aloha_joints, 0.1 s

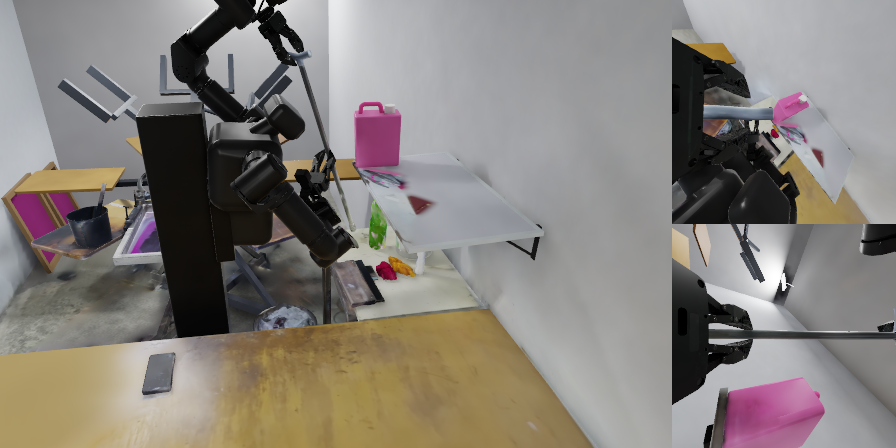R joints 137 -171 -86 -101 -9 -24 -44, 273 274 452, 42 71 56, 81 -57 11, 20. L joints -49 173 26 -99 85 77 -93, 165 197 802, 58 -3 -81, -53 -77 -35, 59. Camera -45 -1467 1060, 18 87 -46, 98 -20 0
[-0.855, 3.025, 0.446, -1.730, 1.486, 1.342, -1.631, 0.63, 2.395, -2.980, -1.502, -1.771, -0.161, -0.412, -0.762, 0.21]

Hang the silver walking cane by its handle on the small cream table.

[-0.850, 3.025, 0.453, -1.743, 1.496, 1.342, -1.614, 0.62, 2.395, -2.980, -1.502, -1.771, -0.161, -0.412, -0.762, 0.00]
